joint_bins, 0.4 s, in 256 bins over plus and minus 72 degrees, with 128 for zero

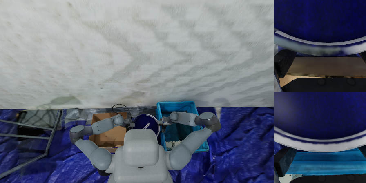R joints 40 36 -120 98 47 -3 -29, 375 -224 230, 0 41 -91, 100 -1 -1, 101. L joints 0 -42 66 -101 -31 37 35, 375 53 223, 0 -40 -92, -100 -2 1, 101. Camera -111 18 1650, 56 -2 -83, -5 -100 -1

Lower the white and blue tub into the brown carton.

144 120 129 137 127 119 117 255 114 133 130 119 119 134 131 255
